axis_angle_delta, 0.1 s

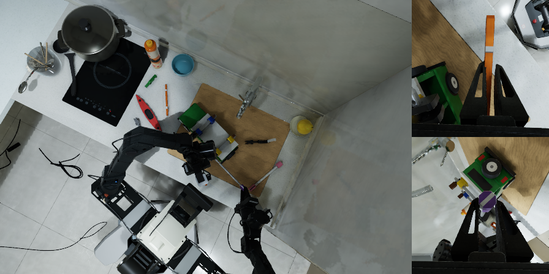R 330 -136 166, 60 60 -53, -69 6 -72, 17. L 269 50 151, -15 -45 -88, -88 47 -9, 8. Camera 237 8 1458, 12 10 -99, 65 -76 1

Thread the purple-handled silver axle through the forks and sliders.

right rotation: 0.65 0.14 -0.75 0.1; gripper: 0.0
left position: -0.9 0.3 -0.7; rotation: 0.23 -0.43 -0.88 9.7; gripper: 0.0
